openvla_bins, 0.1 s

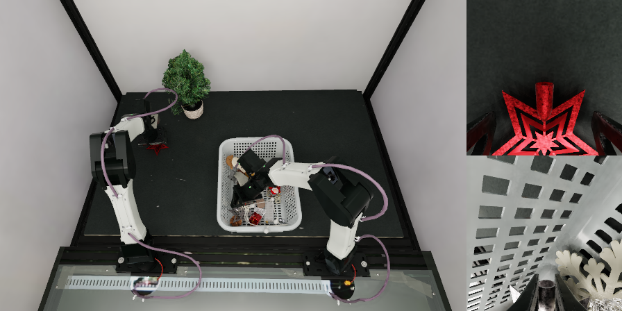R 5 175 966, -55 61 57, 70 -3 71, 12. L -323 -62 1151, 1 20 98, 100 -10 1, 72. Camera 941, -4 -54 -84

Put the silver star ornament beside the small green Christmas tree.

126 123 123 126 120 133 1 127 122 121 134 128 128 198
